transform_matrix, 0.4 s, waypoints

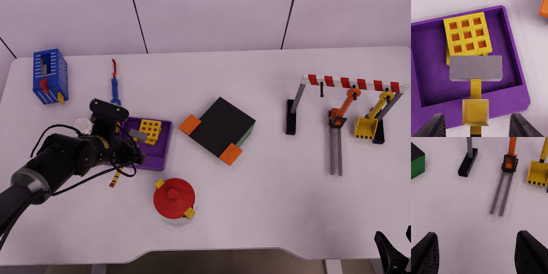R 97 -284 259, 86 13 -50, 13 -99 -3, 46. L 325 199 141, 46 -18 -87, -36 -93 0, 38. Camera -6 7 850, 44 2 -90, -1 -100 -3
right matrix: 0.500 0.128 0.857 0.097 0.035 -0.991 0.128 -0.284 0.866 -0.035 -0.500 0.259; gripper: 0.046
left matrix: 0.809 -0.362 0.463 0.325 -0.315 -0.932 -0.179 0.199 0.496 -0.001 -0.868 0.141; gripper: 0.038

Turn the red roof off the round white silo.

right matrix: 0.476 0.239 0.846 0.104 0.102 -0.971 0.217 -0.275 0.874 -0.017 -0.486 0.255; gripper: 0.055
left matrix: 0.760 -0.470 0.449 0.285 -0.407 -0.883 -0.235 0.170 0.507 -0.004 -0.862 0.179; gripper: 0.039
